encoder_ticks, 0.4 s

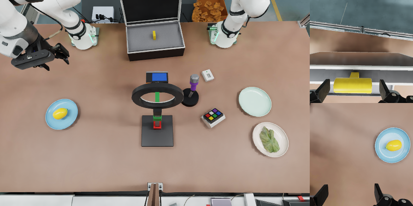R joints 26 -19 -11 -125 -3 106 -3, 441 -416 367, 0 0 -100, 35 -94 0, 84. L joints -74 6 -40 -102 13 100 58, -156 -12 349, 19 2 -98, -11 99 0, 88. Camera 820 19 943, -33 -1 -94, 0 100 -1
2349,1833,1922,623,2015,3256,2009,84,1206,2116,1598,889,2197,3190,2703,88

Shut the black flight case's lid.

2349,1833,1922,623,2015,3256,2009,84,1206,2124,1598,897,2193,3186,2704,46
